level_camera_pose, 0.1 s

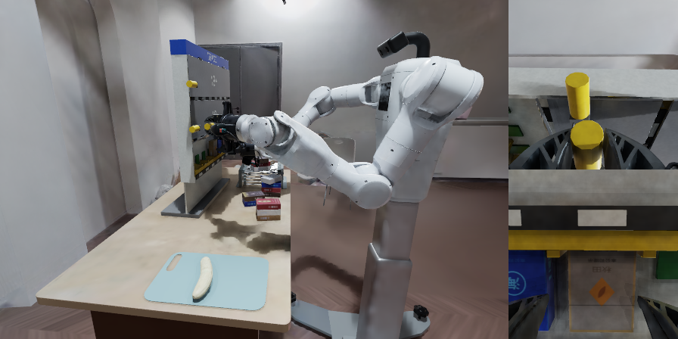R -148 219 1178, -98 4 18, -18 -1 -98, 66. L -146 90 849, -76 1 65, 0 -100 1, 20. Camera 447, 0 27 96, 100 0 0
R463555544402504518482499402066 L463523462424501565500400501020

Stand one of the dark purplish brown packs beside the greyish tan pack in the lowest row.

R471553548403516518481495402066 L464523462424500565500400501016
